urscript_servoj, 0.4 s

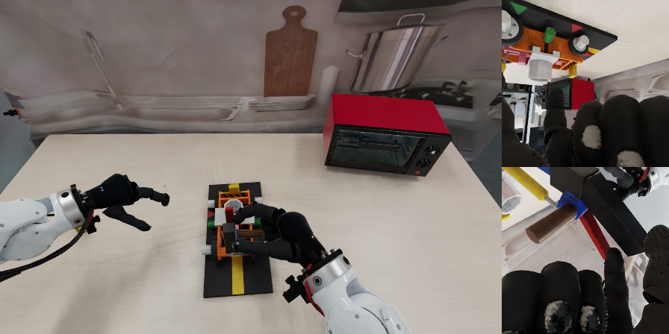R joints -118 -88 80 -124 -46 -19 12, 335 15 272, -5 100 1, -100 -5 -2, 27, tips -7 -135 193, 0 -175 189, -4 -127 90, 6 -125 86, 10 -127 69. L joints 17 -26 24 -79 27 -26 42, 450 227 159, -17 -58 -80, 87 -47 15, 48, tips -39 128 192, -31 184 187, -11 134 94, -1 132 79, 10 126 67. Camera 93 -15 699, 68 1 -73, 0 -100 -2
servoj([-2.0674, -1.5377, 1.3980, -2.1596, -0.7963, -0.3331, 0.2042]) # right
rq_move(176) # right
set_thumb([-0.007, -0.135, 0.193]) # right
set_index([0.000, -0.175, 0.189]) # right
set_middle([-0.004, -0.127, 0.090]) # right
set_ring([0.006, -0.125, 0.086]) # right
set_little([0.010, -0.127, 0.069]) # right
servoj([0.2997, -0.4496, 0.4217, -1.3830, 0.4727, -0.4564, 0.7395]) # left
rq_move(122) # left
set_thumb([-0.039, 0.128, 0.192]) # left
set_index([-0.031, 0.184, 0.187]) # left
set_middle([-0.011, 0.134, 0.094]) # left
set_ring([-0.001, 0.132, 0.079]) # left
set_little([0.010, 0.126, 0.067]) # left

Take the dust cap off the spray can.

rq_move(167) # right
set_thumb([-0.006, -0.135, 0.193]) # right
set_index([0.001, -0.174, 0.188]) # right
servoj([0.3345, -0.3518, 0.4240, -1.4227, 0.3428, -0.3717, 0.7299]) # left
rq_move(115) # left
set_thumb([-0.038, 0.128, 0.192]) # left
set_index([-0.030, 0.183, 0.186]) # left
